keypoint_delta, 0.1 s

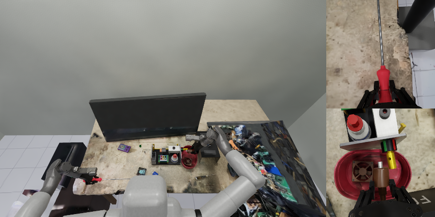R 236 1038 549, -42 90 4, 9 0 100, 30. L -458 1082 347, 50 86 2, 4 0 -100, 21. Camera 1149, 1 72 70, 100 -1 0

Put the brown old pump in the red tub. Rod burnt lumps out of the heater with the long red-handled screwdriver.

R505508500503501529498501471 L500500500499500520500500479
